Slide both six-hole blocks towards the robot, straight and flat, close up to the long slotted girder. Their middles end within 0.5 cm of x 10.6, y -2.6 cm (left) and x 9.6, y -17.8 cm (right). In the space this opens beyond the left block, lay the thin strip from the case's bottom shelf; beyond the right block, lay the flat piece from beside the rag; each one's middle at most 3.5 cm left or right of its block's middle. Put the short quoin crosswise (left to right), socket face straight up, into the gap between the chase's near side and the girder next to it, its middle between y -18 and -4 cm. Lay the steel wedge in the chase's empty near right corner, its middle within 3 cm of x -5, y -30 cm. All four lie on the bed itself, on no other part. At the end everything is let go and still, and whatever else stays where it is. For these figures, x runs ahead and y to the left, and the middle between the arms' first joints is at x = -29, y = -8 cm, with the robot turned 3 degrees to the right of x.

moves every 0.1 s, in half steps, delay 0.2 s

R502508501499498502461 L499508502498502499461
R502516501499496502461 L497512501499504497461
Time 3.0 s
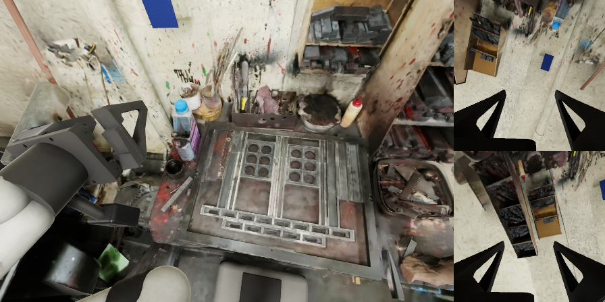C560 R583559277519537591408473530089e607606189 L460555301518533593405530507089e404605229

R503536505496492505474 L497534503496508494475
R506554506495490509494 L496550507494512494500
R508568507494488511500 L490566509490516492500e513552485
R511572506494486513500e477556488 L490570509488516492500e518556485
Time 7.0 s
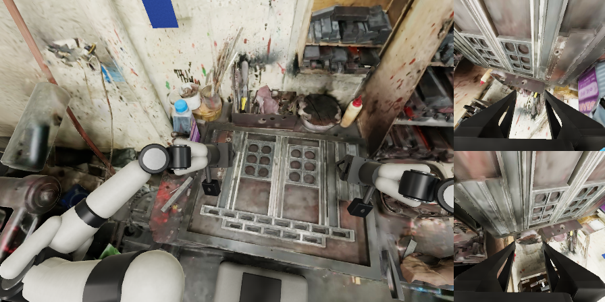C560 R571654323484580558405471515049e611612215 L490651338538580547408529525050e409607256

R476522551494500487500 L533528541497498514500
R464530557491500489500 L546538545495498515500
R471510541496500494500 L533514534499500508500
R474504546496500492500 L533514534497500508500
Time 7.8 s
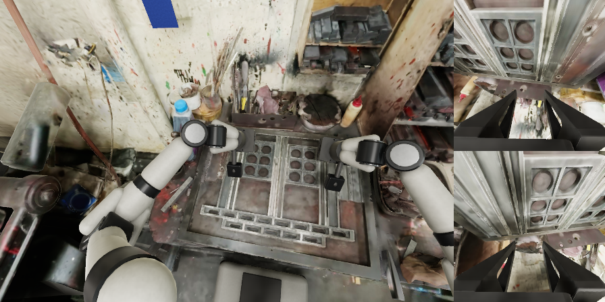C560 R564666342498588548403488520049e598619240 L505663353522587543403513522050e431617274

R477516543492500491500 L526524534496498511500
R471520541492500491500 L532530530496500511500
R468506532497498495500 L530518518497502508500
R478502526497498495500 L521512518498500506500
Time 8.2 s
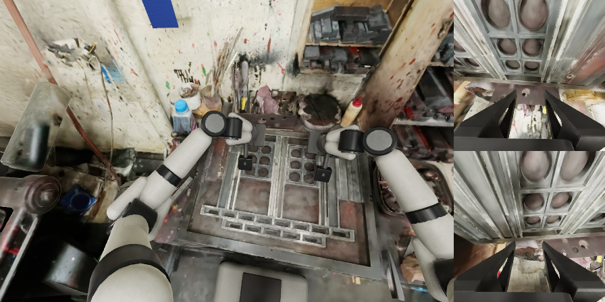C560 R560670350503590543403493521049e591620250 L511668359516589542403507521050e442618280

R484506522497498495500 L518512517497500508500
R483504520497498497500 L515514511497500508500
R480500516 L514510509
R482498515499498497500 L509508510499502504500
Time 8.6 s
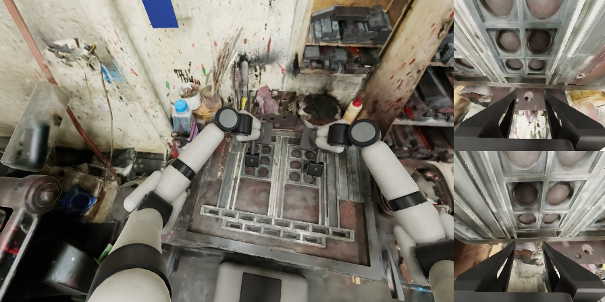C560 R559673354507591541403498522049e585619255 L515670363512590541402503520050e450617283

R485500512 L506510508
R485500512 L511508506497502503500
R487502513499498497500 L511508506
R486500510 L509506505
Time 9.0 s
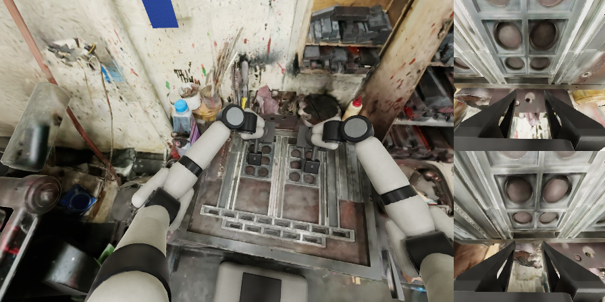C560 R558673356508591540403499522049e583618258 L516672365509591541402501520050e453617284

R485494508 L506504502
R488492504
R493494502
R493496502
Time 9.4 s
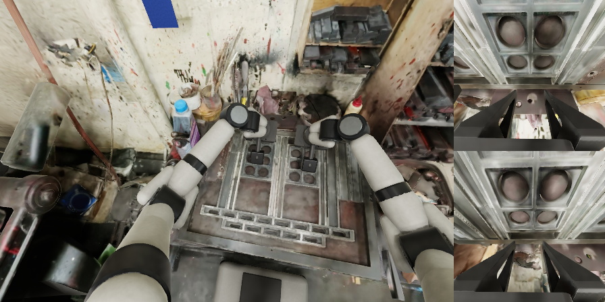C560 R557674357509592539403500522049e581618260 L518672366509591540402501520050e456616285

R493496502
R493494502
R496496501
hold
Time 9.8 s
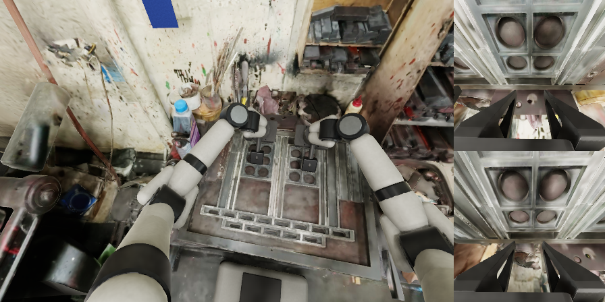C560 R556674357509591539402500522049e581618260 L517673366509591540402501521050e456616285

hold
R498508506496500501500 L501508504495500503500
R498514512491500501500 L501516509491500503500
R496524520487500502500 L507526517489498502500
R495528528486500504500 L511532523487498502500
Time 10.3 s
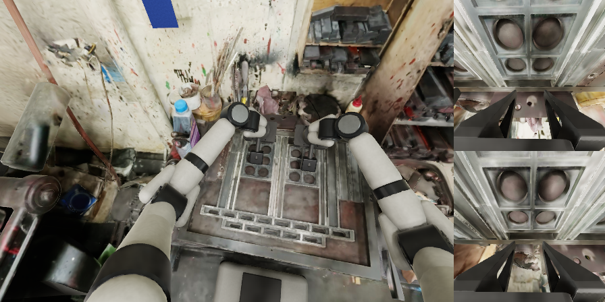C560 R556676357509593536402501521049e578616263 L517676366507593536402499521050e460614287

R494526523492500504500 L511530516490500499500
R489522513 L515524505
R492518506 L511516504
R501518503 L501518503
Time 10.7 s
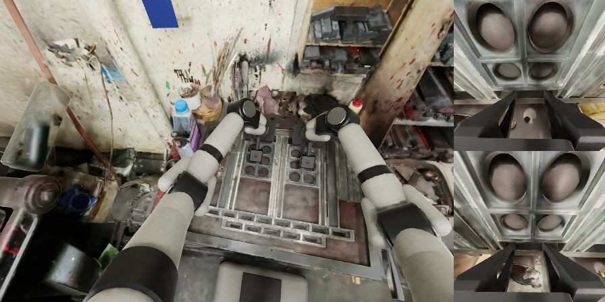C560 R555682361507595530402501520049e570611269 L518682369506595530402499522050e470609290

R504512501 L497510503
R503510499 L498506499
R502508494 L497506497
R501510490 L496508492
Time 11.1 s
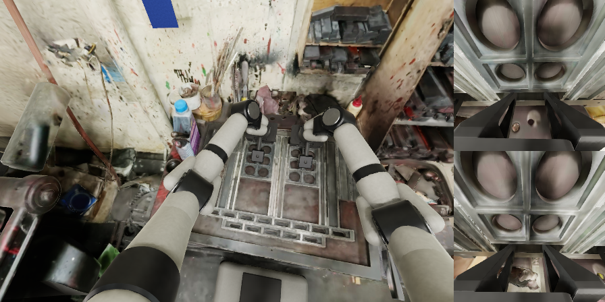C560 R555683362507595531402501520049e568610270 L519683369506595531403499522050e472608290

R499514477495504503500 L494512479494498500500
R503518465491504501500 L487516468491498503500
R500518451482502502500 L486514455486498504500
R496518444478500503500 L482516447480500504500
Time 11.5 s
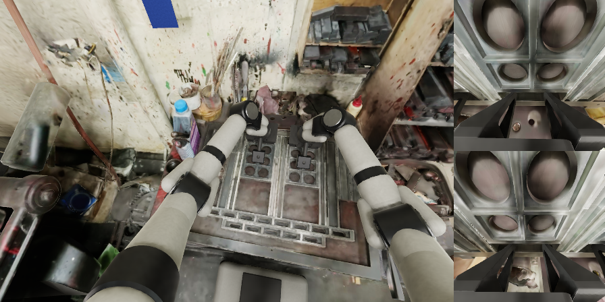C560 R554683360506595530402500521049e570612269 L519683367507595529402501521050e470610289

R496516444477500505500 L481518443477500505500e482508496
R500516443479502506500 L481516445479498506500
R499516441480502504500 L479514444481500506500
R501516439482502502500 L477514444481500506500
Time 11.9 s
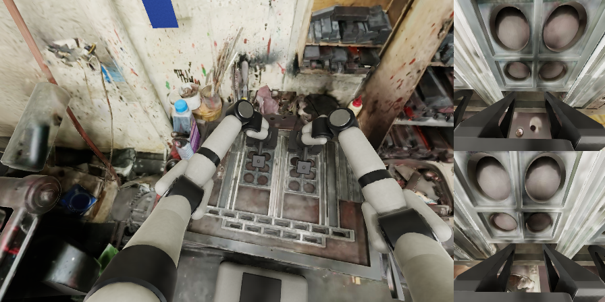C560 R551682351503598517402499521049e573614266 L518682358505598518402502521050e466612288

R500514439485500501500 L477512442485500506500
R500514439485500501500 L477510444488500504500
R504512444487502500500 L475512449488498504500
R503512448490502499500 L477508456490496505500
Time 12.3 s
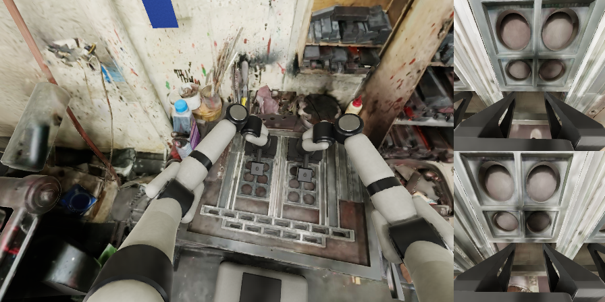C560 R549682341500600508402499520049e578616262 L516683347504600508403502523050e460613287

R506514458492502499500 L480508466494498504500
R505514466e527488484 L484508471
R506512477e523482489 L487508483
R508510482 L488510485
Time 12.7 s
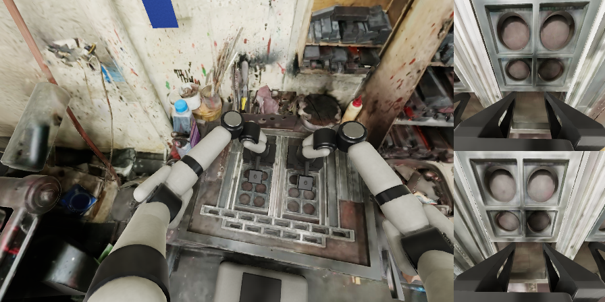C560 R548682334500600505402500520049e582617259 L514683341502600504402501522050e454614285

R510506491 L491510490
R506506494 L491510490
R504508495 L491510490
R504506495 L490510492
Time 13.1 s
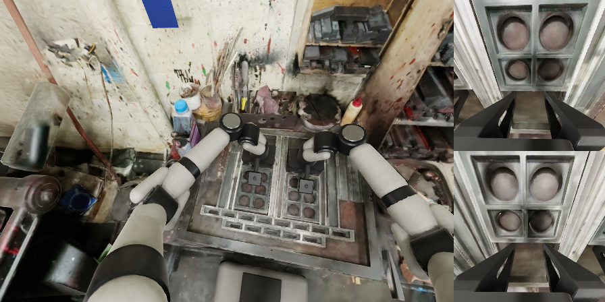C560 R548683332501600504402500520049e584615258 L513683340502600504402501522050e452614285

R505504497 L491508495
R504500501 L492504497
R505482504 L496486501
R504462506e513462506 L496470505
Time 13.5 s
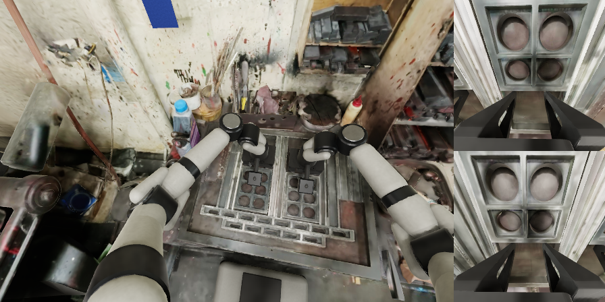C560 R549683332501600503402500521049e585614258 L513683340502600504402501522050e452614285

R510444489e534448493 L485450495
R520428479 L472434490e451444502
R532440460503502497480 L456444479502498501490e435442493
R537460447501502496480 L447452476502496501490
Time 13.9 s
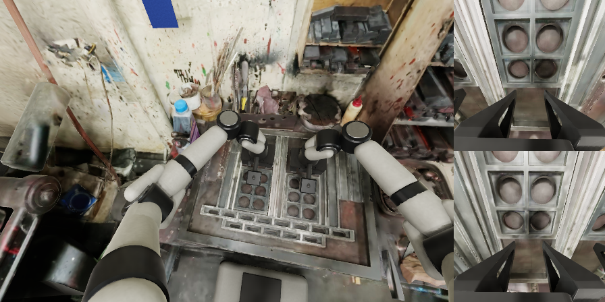C560 R549675329499600502402498520049e590608256 L511676337501600501402500522050e447609284

R534472444499502497489 L449462470500498500495
R534476442e546450452 L449472464
R533476439e544446450 L446474459
R533470439 L445474456e439452467
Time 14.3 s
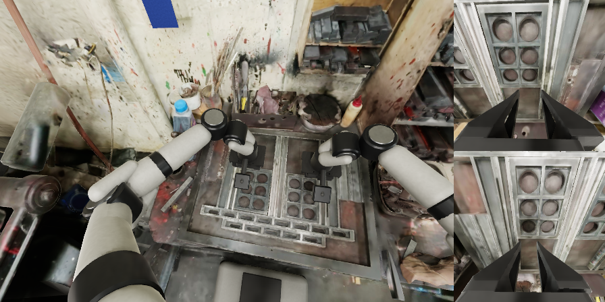C560 R555669317500600501402500521028e600600247 L501669330500600502402500522040e435601281

R525476468 L464484475e465462480
R521482463 L463480477
R519480449499500502500 L465472467499498497500
R526474435 L450470456
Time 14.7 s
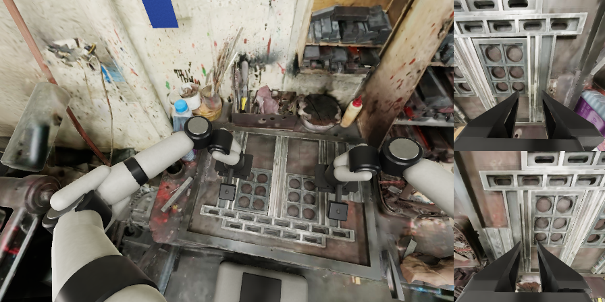C560 R559665307501600502402501521028e607592237 L493666323500600502402499522040e425594276

R525484462 L463482477
R521484463 L467480474
R517478451 L463476464
R526478441 L453474459
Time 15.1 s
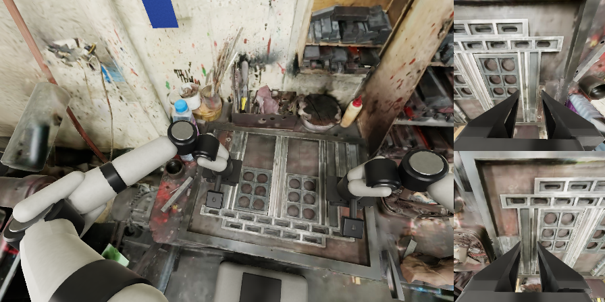C560 R563662297500600501402500521028e610585229 L486662316500600501402500522040e418587270

R525484464499502497500 L462482475
R519484475 L475484479
R513484475 L479486480498498499500e484486478
R511486472 L479486482e486486478
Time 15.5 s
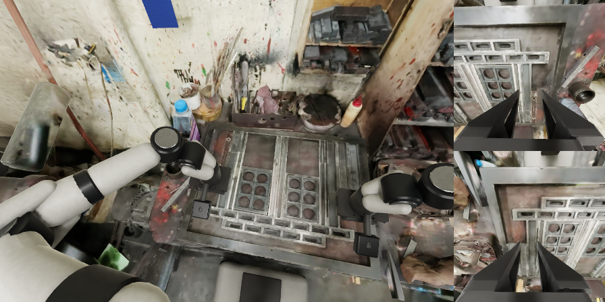C560 R567659287501600500402501521028e612578221 L478659310500600500402500521040e413580263

R511488479 L481488487
R510490484 L485490487
R510490491 L491490489
R506492496 L496492494
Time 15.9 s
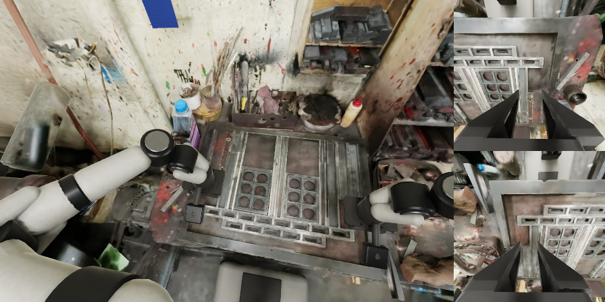C560 R569657282500600499402500521028e612574217 L474656307499600500402500520040e411578260

R504492495 L496492494
R503492492 L496492494
R505492491 L492492491
R504492493 L492492493
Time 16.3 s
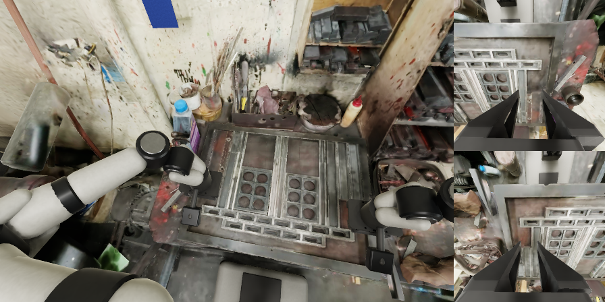C560 R570656280500600499402500522028e612572215 L473656306500600499402500520040e410576258

R503494499 L497494497
R501494503
R501496504
R499496504
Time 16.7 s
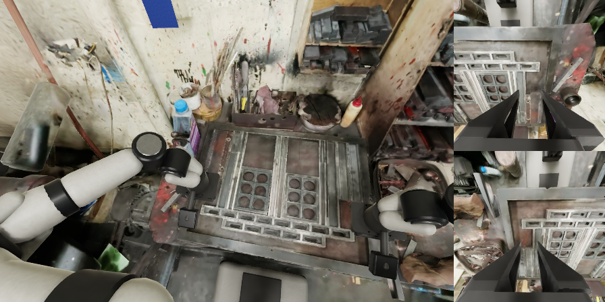C560 R570656278500600499402500522028e612570213 L471655304500600499402500519040e409574257

R499496504
R501496504
R499496504
hold
hold
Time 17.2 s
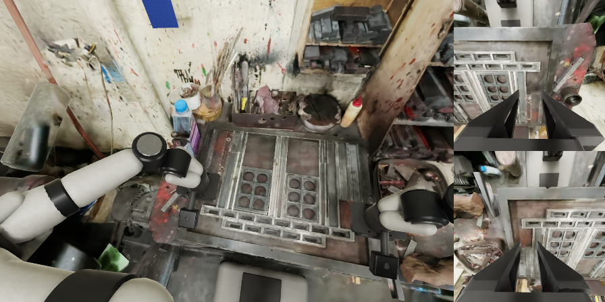C560 R570655278500600500402500521028e611570213 L472655304500600499402500520040e409574257

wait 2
R509504492 L490504505500504500500
R516508484500498500500 L482508509500508500500
R531516464498496499500 L464514519500514500500
R543524449497494501500 L449524527499520502500
R537524451 L457522521499516502500
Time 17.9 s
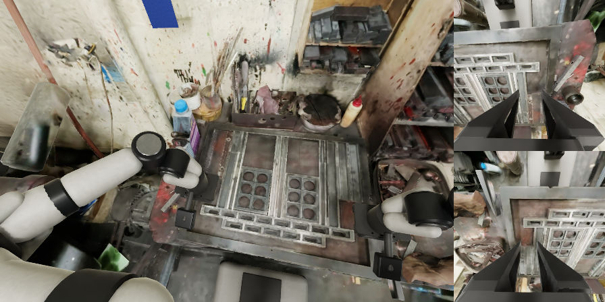C560 R572655277501600502402500519028e611568211 L470656305501600499403501526040e409575257

R537524451496496499500 L462522519500516500500
R539524448498492499500 L456524523501520498500
R544528437497494501500 L445528526498520499500
R550532439497496501500 L446536522498520499500
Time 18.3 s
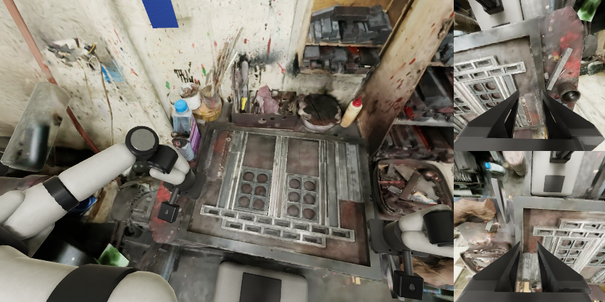C560 R581660268501600501401500513028e609563205 L459660310500600501409499541040e409579258

R544536443497496501500 L452542522498520499500
R540536450498496499500 L458544513496518499500
R524522468 L480532502495510496500
R517522476 L490532499497506497500
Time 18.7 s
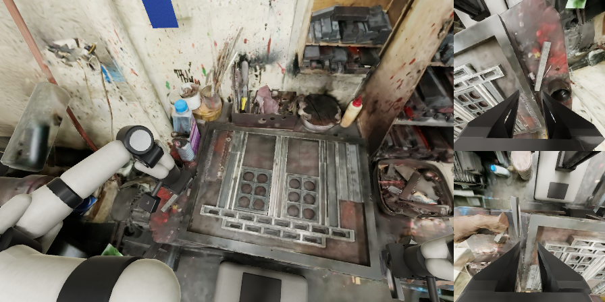C560 R590666257500600501400500508028e607558201 L447666316499600501416498554040e408587258

R517528480499500502500 L491530503499508497500
R517532474 L485530508500506500500
R515524480498500499500 L492528499498504499500e503502503
R511518485 L497520503499504497500e504488506
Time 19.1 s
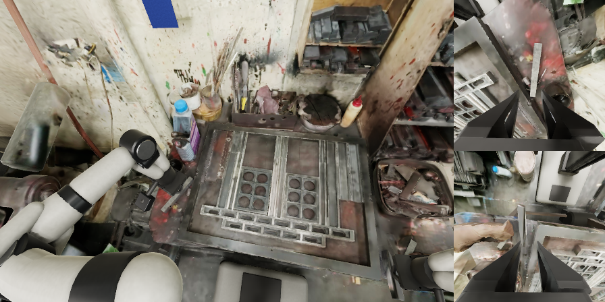C560 R592670254500600500400500507028e607558200 L444670317499600500418499557040e407593258

R511516487 L494508513
R508512490e498510493 L489498520
R505512491e498510493 L497506509503500499500
R506506508 L496512507
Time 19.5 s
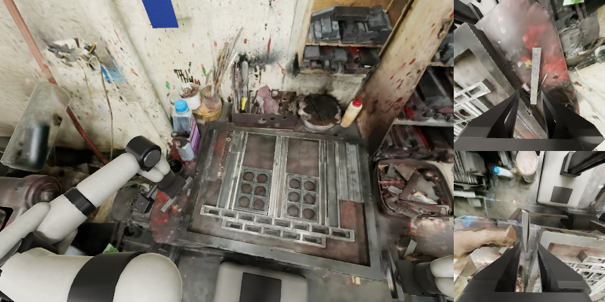C560 R595674249500600498400501508028e607559200 L442674317499600498420500560040e408594258

R506506513506496500500 L494516506501502498500e504488506
R508514494 L497518503e506486506
R503512492 L498506506
R499506496 L502492518
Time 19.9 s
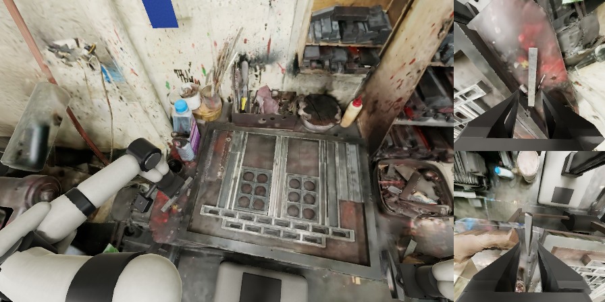C560 R596674250501600500400501506028e607560199 L441677316500600498421501561040e408593259

R499504497 L502498507
R499504497 L503502505
R499504497 L503502505
R499504497 L503502505
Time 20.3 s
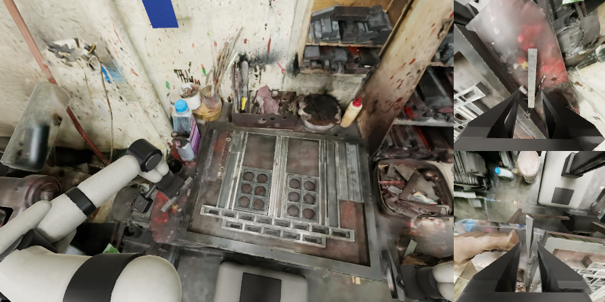C560 R596675249501600500400501506028e607560199 L441677317500600498421501561040e408592259

R499504497
hold
hold
hold
hold
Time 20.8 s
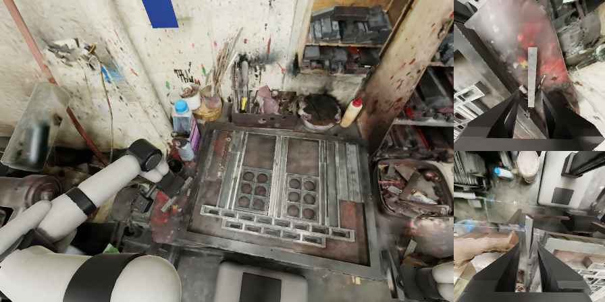C560 R596676249501600500400501506028e607560200 L441677317500600499421501561040e408592259

R501506498 L499506502500502500500
R499510496 L499510504
R499510496 L501508503
R501510498500498500500 L503510499
R502512501 L501514498e508486509
R498514499 L501518498500502500500e508484509
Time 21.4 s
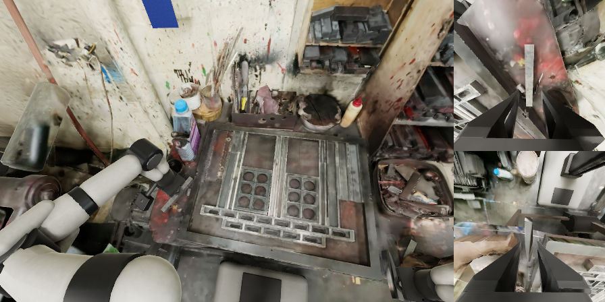C560 R596677249501600500400501506028e607561200 L441678319500600500421500562040e409593260

R498514499 L501512503
R500510500 L502498511
R500510500 L499506502
R500512500 L498512499
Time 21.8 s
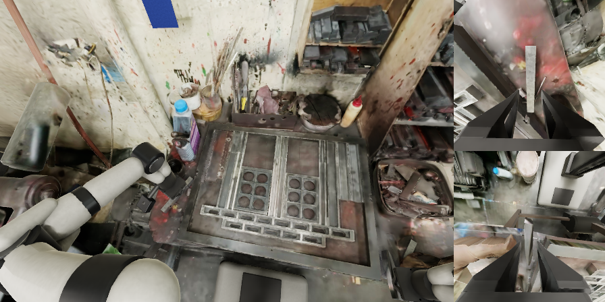C560 R596680248500600500400500506028e608563201 L441681319500600500422500562040e410592261

R502516501 L501516498e508494509
R502516501 L501518496e509492510
R500510500 L501508498
R500508500 L504502508
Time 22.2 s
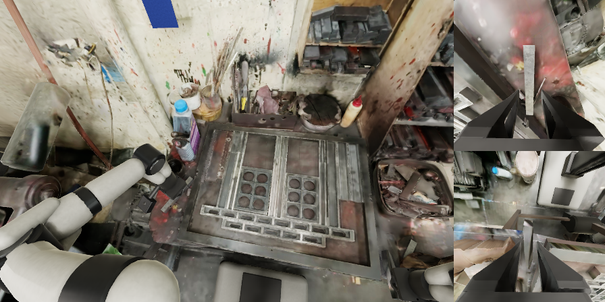C560 R596683248500600500400500506028e609564202 L441685317500600498422501562040e411592261

R502512501 L501510503
R502510501 L501510498
R502504501 L500504500
R504500501 Le504492506
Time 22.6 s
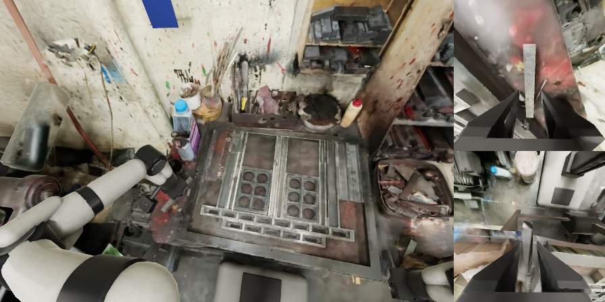C560 R595684248499600500400499506028e609565203 L441685319500600500422500562040e411592262

R504500501 Le504492506
R504500501
R504500501 L504496501
hold
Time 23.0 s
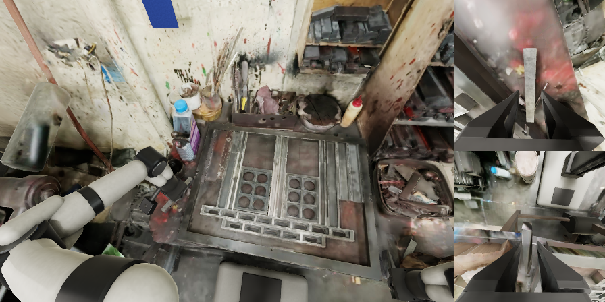C560 R595685248499600500400499506028e609566203 L441686318500600499422500562040e412592262

hold
L497502497
hold
hold
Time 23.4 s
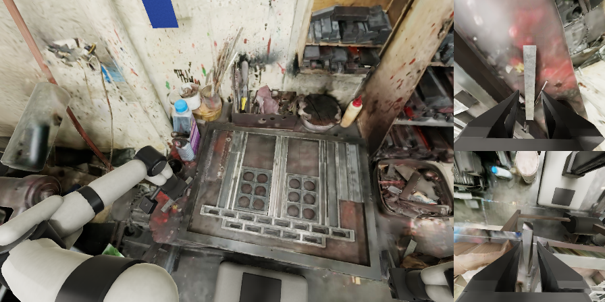C560 R596685248500600500400500505028e609566203 L441686319500600500422501562040e412592262

hold
hold
hold
R500500500500498500472 L500500500500500500460
R500500500500498500472 L500500500500500500460
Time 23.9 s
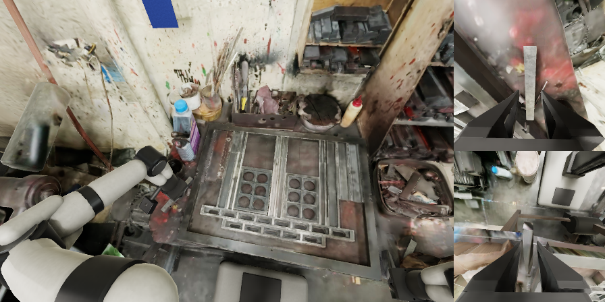C560 R596685248500600500400500505028e609566203 L441686319500600499422501562040e412591262

R500500500500500500484 L500500500500500500475
R500500500500500500484 L500500500500500500485
R498500499500500500484 L500500500500500500485
L500500500500500500485
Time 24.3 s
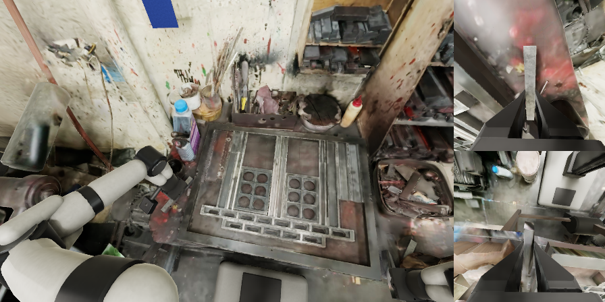C560 R596685249501600500400500505017e609565203 L441686318501600499422501562016e412591262

R500492500 L500492500
R500486500 L500484500
R498468499 L500466500
R499452502 L501446504
R498446506500510500490 L503442505501490504490
R492450510500516500490 L505448504502482507490
R484462516501526498490 L515462499503474509490
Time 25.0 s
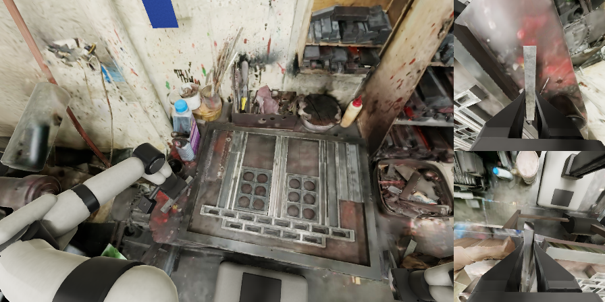C560 R594678248499600499400499507017e608562201 L442679317501600498420502560016e411587262

R482474521503532497490 L520472496503468509490
R477484526503536499490 L521480494502464511490
R473486523503538499490 L519486494502462513490
R470488521503538499490 L526482498502462511490
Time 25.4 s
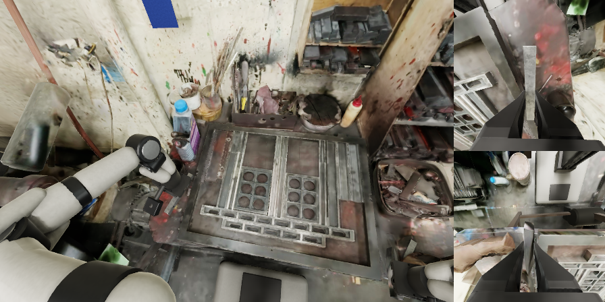C560 R591674250500600499403500525017e606559199 L446675315496600497410497544016e411583262

R468488521502538501490 L529480501505464510490
R470490520502538501490 L527482501505464510490
R470490521503538499490 L525484496502462511490
R466490520500538500490 L531486489501464509490
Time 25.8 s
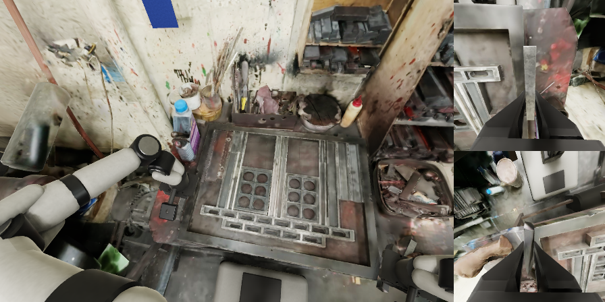C560 R585672254500600499416501554017e606559199 L451673312487599495402488514016e413578262

R468490521500538500490 L530484491503464509490
R467492523502538501490 L530484491503464509490
R466494520502538501490 L531486489501464511490
R466498520502536501490 L529486489501464511490e498508499
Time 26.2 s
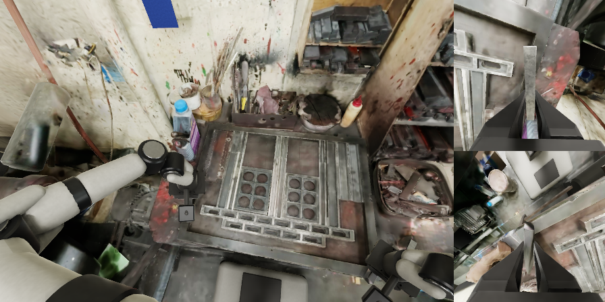C560 R579672258501600499434501575017e607560199 L457671309482598491403481487016e413576261

R465502518502536501490 L531486489501464509490e499510502
R463504517499538502490 L534488488502464507490
R461504514499538502490 L527492488501462511490
R461504516499536502490e501520536 L533492484496464511490
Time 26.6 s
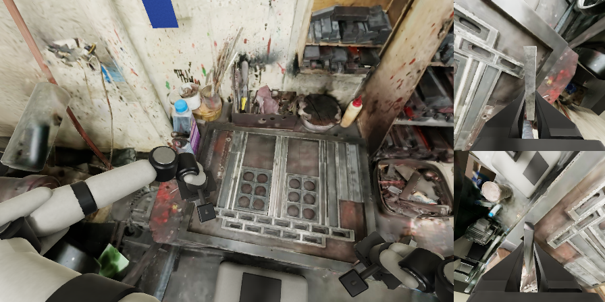C560 R573672262502600500457500590017e608564202 L462670307478596486412474460016e414578262

R459504516499536502490e500518542 L544490483494468511490
R468494538507534498490 L544494481490470511490
R469490549511534498490 L548498478486470510490
R463500521501532503490 L550502477482470511490
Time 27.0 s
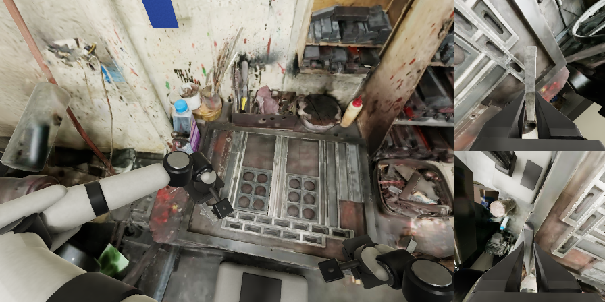C560 R567674264502600499483501599017e609570209 L468669304474593476428464440016e417580266

R466502518501528503490 L548506476479470512490e549512544
R476500515503518503490e497510535 L546508477479470512490e552506545
R484498511504512501490e493496527 L549500485484472511490
R496492513504504499490 L554494491484470511490
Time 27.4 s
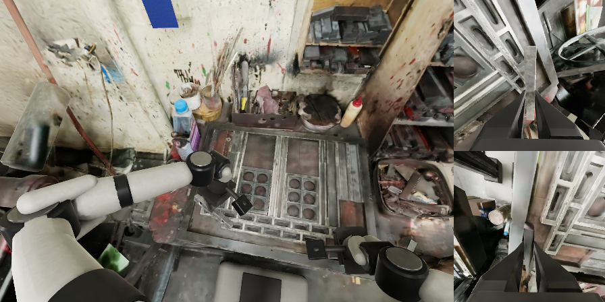C560 R562675266501600498502502600017e610575216 L475671298473587458444451433016e423584272

R501492515 L551500481479470512490
R501496509 L546502482482472511490
R502496507 L541500484484478509490
R502496507e492482510 L534496488487482506490e540494520
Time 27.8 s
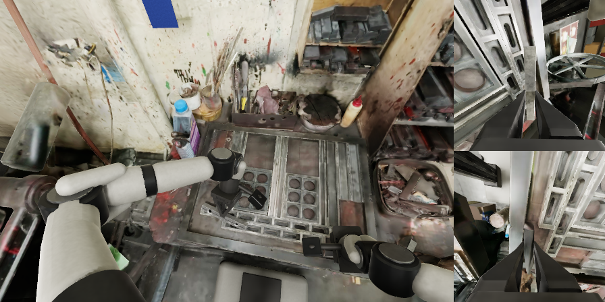C560 R560675267500600499506501600017e609575219 L485672293477577440467436431016e433586279

R502496507e492478512 L520494496494490504490
R501494509 L517496499497492503490
R497494509 L518500498495492503490
L519500494493490502490e528488511
